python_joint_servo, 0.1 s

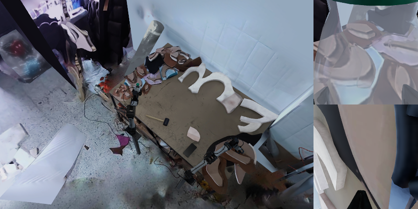R joints -17 157 142 -23 -1 88, 675 -607 67, 76 -22 -61, -59 15 -79, 0. L joints 34 103 56 31 0 0, 431 695 165, 79 54 -28, 57 -82 1, 68. Camera -509 -392 2525, 35 29 -89, 64 -77 0
right.servo_j([-0.301, 2.735, 2.481, -0.399, -0.017, 1.542])
right.gripper.move(0.000)
left.servo_j([0.599, 1.799, 0.975, 0.536, -0.003, -0.007])
left.gripper.move(0.068)

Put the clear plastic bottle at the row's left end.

right.servo_j([-0.294, 2.776, 2.527, -0.420, -0.011, 1.576])
left.servo_j([0.600, 1.769, 0.988, 0.517, 0.002, -0.011])
left.gripper.move(0.060)
